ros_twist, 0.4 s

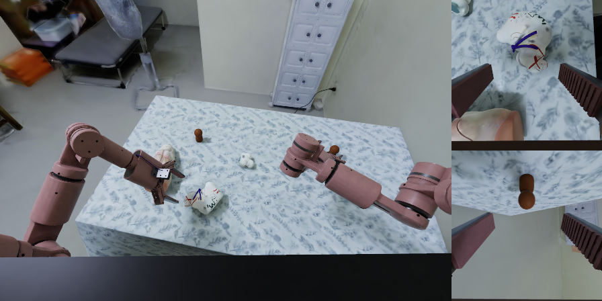R 551 -389 100, 57 -67 -48, 77 64 1, 81. L 398 147 87, 3 -53 -84, -98 13 -12, 81. Base. Head 0 52. Camera 60 0 722, 62 0 -78, -1 -100 0

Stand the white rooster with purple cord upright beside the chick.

right_twist: {linear: {x: 0.000, y: 0.000, z: 0.000}, angular: {x: 0.00, y: 0.00, z: 0.00}}
right_gripper: {position: 0.081}
left_twist: {linear: {x: -0.020, y: -0.010, z: -0.010}, angular: {x: -0.04, y: 0.29, z: 0.19}}
left_gripper: {position: 0.081}
cmd_vel: {linear: {x: 0.000, y: 0.000}, angular: {z: 0.000}}
head: {pan: 0.00, tilt: 0.00}
